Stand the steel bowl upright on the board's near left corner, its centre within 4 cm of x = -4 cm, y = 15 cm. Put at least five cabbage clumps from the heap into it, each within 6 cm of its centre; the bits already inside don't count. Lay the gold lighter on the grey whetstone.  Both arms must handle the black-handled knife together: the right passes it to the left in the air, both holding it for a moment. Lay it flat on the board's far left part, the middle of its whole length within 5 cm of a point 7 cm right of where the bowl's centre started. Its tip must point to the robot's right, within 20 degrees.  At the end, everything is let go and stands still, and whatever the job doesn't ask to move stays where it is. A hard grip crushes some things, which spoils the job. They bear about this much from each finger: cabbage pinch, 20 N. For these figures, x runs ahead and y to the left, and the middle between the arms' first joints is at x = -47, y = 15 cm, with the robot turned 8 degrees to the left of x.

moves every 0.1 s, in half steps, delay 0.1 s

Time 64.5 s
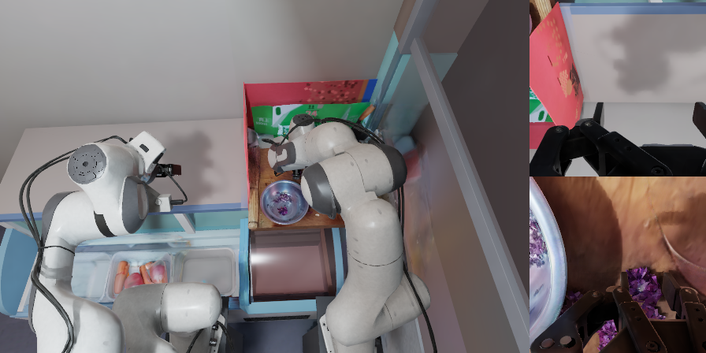C560 R524785418499600500510500600039e541642330 L419688363500588548400502497087e435645214

R501502497499500498483
R501502497499500498487
R501502497
R501502497
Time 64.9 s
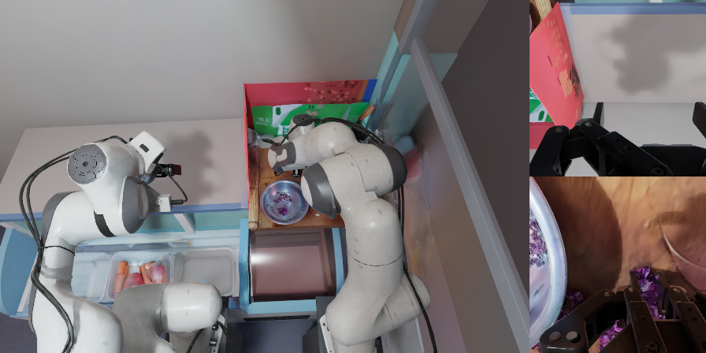C560 R524785418499600500510500600022e541642330 L419688363500588548400502497087e435645214

R501502497
R501502497
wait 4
R503468498500494500500
R502436496500488500500
R500398488500478500500
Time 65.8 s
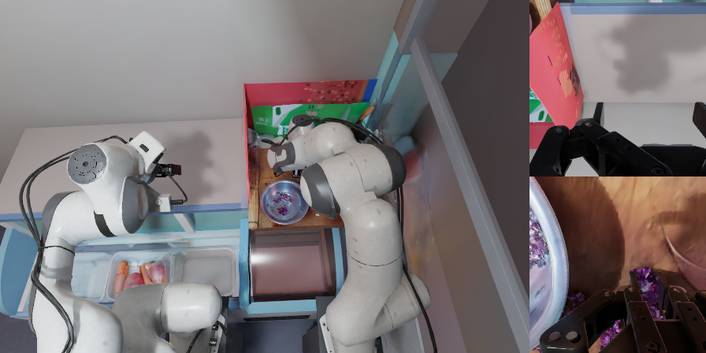C560 R523784417500600500509500600022e541642330 L419688363500588548400502497087e435645214

R500366479500470500500
R496380452500462500500
R492406422500456500500
R494442416500462500500
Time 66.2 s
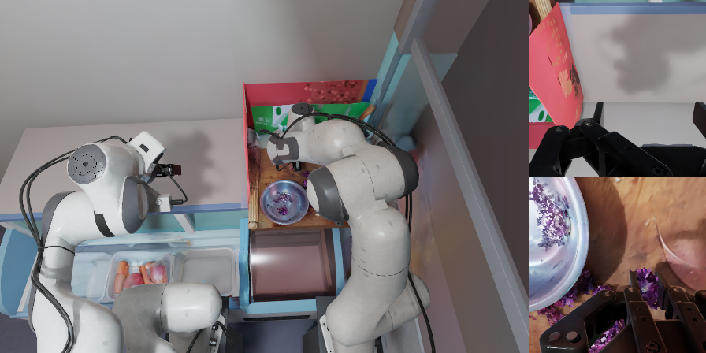C560 R522770416500600499496501600022e543635323 L419688363500588548400502497087e435645214

R492470401501462502500
R491482395501462502500
R490486402503464501500
R488486403505462501500
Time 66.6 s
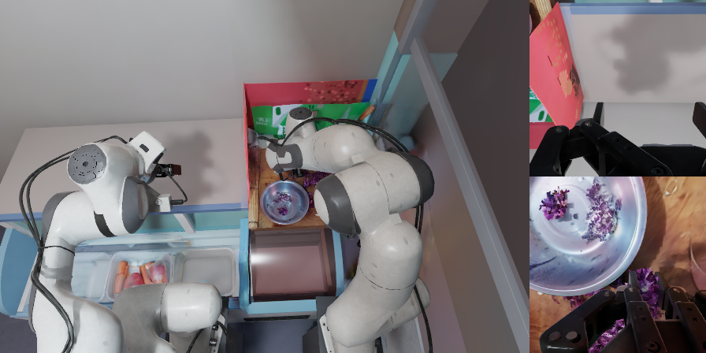C560 R520766404500600497478503598022e545629315 L419688363500588548400502497087e435645214

R486484400508460502500
R487484408506462503500
R487486404506460503500
R488488403506458503500
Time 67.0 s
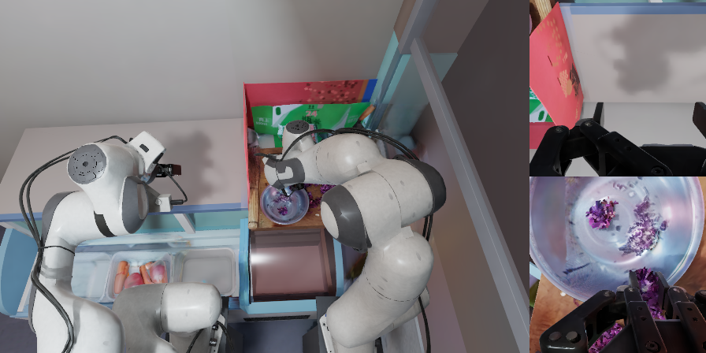C560 R518767391501600497462504592022e547625308 L419688363500588548400502497087e435645214

R489490412508462502500
R493510428508468502500
R496524445508476502500
R499534462506482503500
